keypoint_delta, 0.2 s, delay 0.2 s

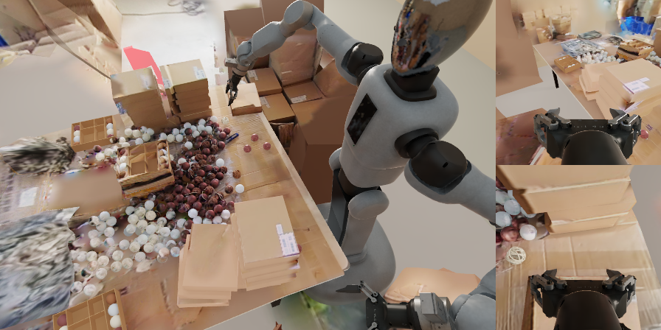R -122 1105 1295, -38 92 -7, -18 0 98, 102. L 206 805 160, -79 59 16, 21 2 98, 102. Camera 1138, -1 80 61, 100 1 0

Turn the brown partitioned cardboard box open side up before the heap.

R549495508500499503501500494
